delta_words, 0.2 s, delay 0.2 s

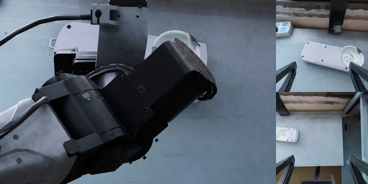R 292 411 263, 3 88 48, 100 0 -7, 98. L -15 558 303, -7 60 80, 100 4 5, 98. Camera 719, 2 91 41, 100 -3 0

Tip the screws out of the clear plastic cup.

L right 49 down 20 away 8 tipaway 9 ccw 4 tipright 1
